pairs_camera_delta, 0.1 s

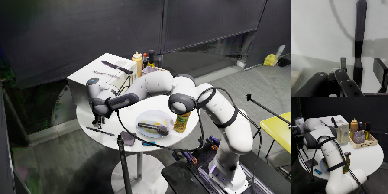R -274 176 1326, 1 76 65, -33 61 -72, 43. Camera 1031, 0 -78 -63

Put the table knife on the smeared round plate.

position x=-7 y=+7 z=-2 rotation rx=-1.5 ry=-0.3 rz=+0.5 grip=-1
